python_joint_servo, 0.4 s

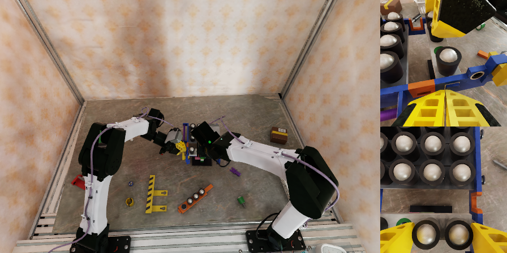R joints 41 95 65 -34 23 39, 329 -99 116, 55 -4 -83, -5 -100 1, 56. L joints -18 128 88 -42 65 81, 348 12 88, -26 -87 -42, -96 29 0, 0. Camera -119 16 833, 62 -4 -78, -5 -100 2
right.servo_j([0.720, 1.664, 1.134, -0.601, 0.405, 0.680])
right.gripper.move(0.056)
left.servo_j([-0.306, 2.228, 1.544, -0.741, 1.138, 1.409])
left.gripper.move(0.000)

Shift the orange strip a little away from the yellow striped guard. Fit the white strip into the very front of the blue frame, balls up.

right.servo_j([0.719, 1.662, 1.134, -0.606, 0.405, 0.680])
right.gripper.move(0.021)
left.servo_j([-0.307, 2.228, 1.544, -0.741, 1.138, 1.409])
